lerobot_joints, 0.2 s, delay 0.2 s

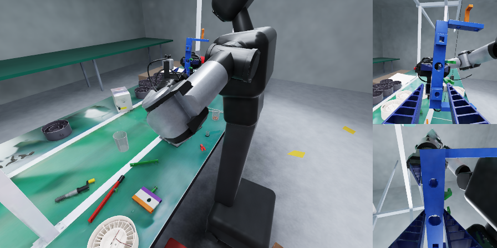R joints -45 -62 44 -94 -172 72 -14, 286 -36 418, -28 95 12, -96 -28 -5, 28. L joints -12 77 -35 -126 15 -42 43, 276 49 408, 19 -94 29, -98 -18 8, 40. Camera -163 769 644, 41 -72 -56, -87 -50 0
{"right_j1.pos": -44.7, "right_j2.pos": -61.8, "right_j3.pos": 43.8, "right_j4.pos": -94.5, "right_j5.pos": -171.7, "right_j6.pos": 71.9, "right_j7.pos": -14.2, "right_grip.pos": 27, "left_j1.pos": -11.8, "left_j2.pos": 76.5, "left_j3.pos": -34.6, "left_j4.pos": -126.4, "left_j5.pos": 15.1, "left_j6.pos": -41.8, "left_j7.pos": 43.1, "left_grip.pos": 39}

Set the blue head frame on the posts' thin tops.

{"right_j1.pos": -37.8, "right_j2.pos": -58.4, "right_j3.pos": 35.7, "right_j4.pos": -101.2, "right_j5.pos": -169.1, "right_j6.pos": 64.6, "right_j7.pos": -7.5, "right_grip.pos": 0, "left_j1.pos": -11.8, "left_j2.pos": 76.5, "left_j3.pos": -34.6, "left_j4.pos": -126.4, "left_j5.pos": 15.1, "left_j6.pos": -41.8, "left_j7.pos": 43.1, "left_grip.pos": 38}
